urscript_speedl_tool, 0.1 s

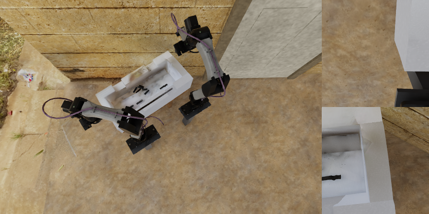R 131 836 654, -22 89 39, 87 -1 50, 87. L -357 937 240, -1 100 0, 81 1 58, 89. Camera 1585, 0 95 32, 100 0 0

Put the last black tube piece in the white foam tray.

speedl(in_tool([0.000, 0.000, 0.000, 0.00, 0.00, 0.00]), a=5) # right
rq_move(6) # right
speedl(in_tool([-0.003, -0.008, -0.005, 0.00, 0.00, 0.00]), a=5) # left
rq_move(0) # left
